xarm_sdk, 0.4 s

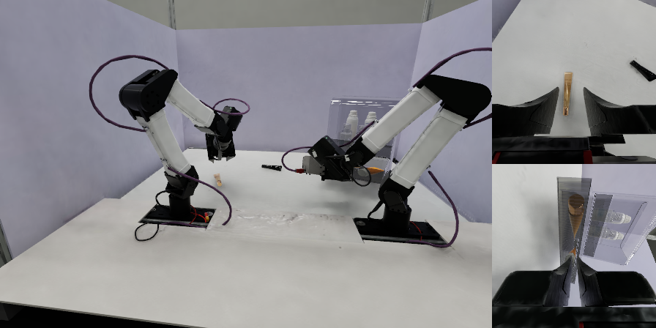R 220 -214 104, 95 -14 -27, 27 -2 96, 8. L 299 254 95, 81 32 -50, 39 -92 4, 51. Camera -674 9 403, 94 13 -32, 14 -99 0
right.set_servo_cartesian([219.5, -213.9, 103.5, 105.7, 1.1, 81.8])
right.set_gripper_position(82)
left.set_servo_cartesian([298.5, 253.7, 95.0, 175.7, -60.2, 26.6])
left.set_gripper_position(503)

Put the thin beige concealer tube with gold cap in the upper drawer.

right.set_servo_cartesian([219.5, -213.9, 103.6, 105.8, 1.1, 81.8])
right.set_gripper_position(0)
left.set_servo_cartesian([290.9, 261.5, 81.5, 181.5, -58.8, 21.7])
left.set_gripper_position(510)
